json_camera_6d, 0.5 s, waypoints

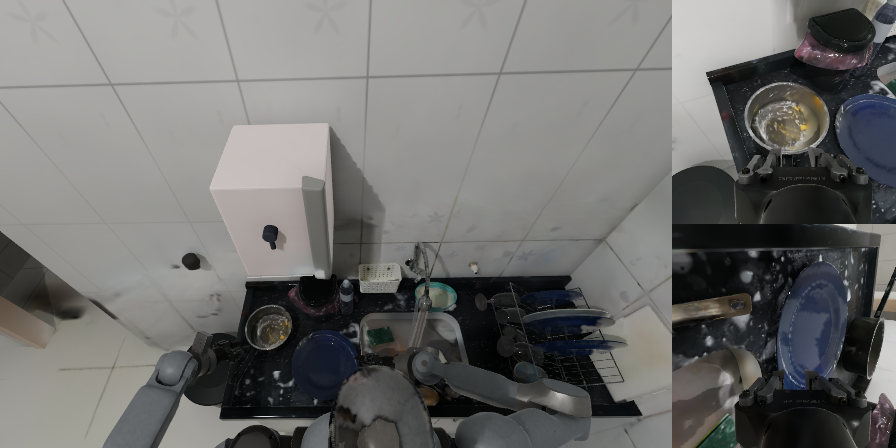R 87 512 1218, -70 20 69, -65 -57 -50, 27. L -323 426 1138, 35 11 93, 89 25 -37, 35. Camera 1305, -3 -65 -76
{"right": {"position": [0.087, 0.512, 1.218], "rotation": [-0.295, 0.795, -0.531, -0.650, -0.574, -0.498], "gripper": 0.027}, "left": {"position": [-0.323, 0.426, 1.138], "rotation": [0.271, -0.962, 0.007, 0.895, 0.250, -0.370], "gripper": 0.035}}

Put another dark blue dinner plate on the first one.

{"right": {"position": [0.100, 0.522, 1.219], "rotation": [-0.294, 0.793, -0.534, -0.663, -0.571, -0.484], "gripper": 0.026}, "left": {"position": [-0.324, 0.426, 1.138], "rotation": [0.271, -0.962, 0.007, 0.895, 0.250, -0.370], "gripper": 0.036}}
